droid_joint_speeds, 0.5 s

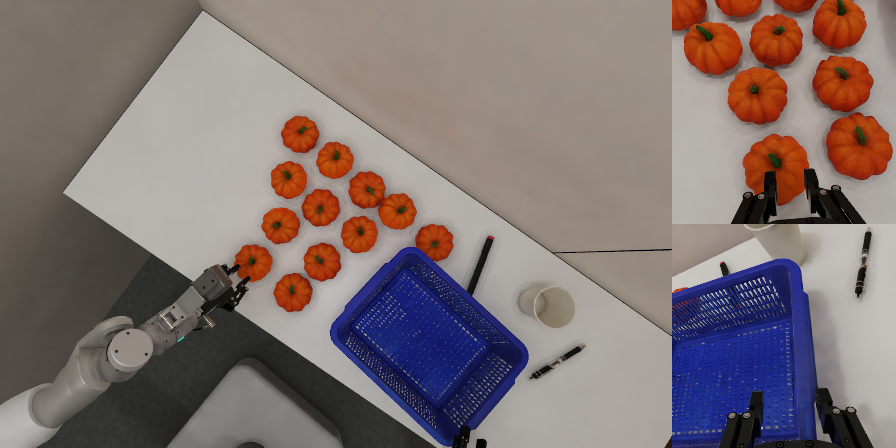R joints 0 14 5 -126 65 59 -36, 466 -225 137, 78 20 -59, -5 -93 -37, 43. L joints 10 46 -13 -126 -67 62 20, 422 318 118, 67 -11 -74, -15 -99 0, 24. Camera 566 191 1012, 6 5 -100, 63 -78 0

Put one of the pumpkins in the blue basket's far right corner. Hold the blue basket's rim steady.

[0.01, 0.07, -0.02, 0.00, 0.14, -0.04, -0.11, 0.40, 0.08, 0.10, -0.03, 0.00, -0.09, -0.09, 0.02, 0.67]
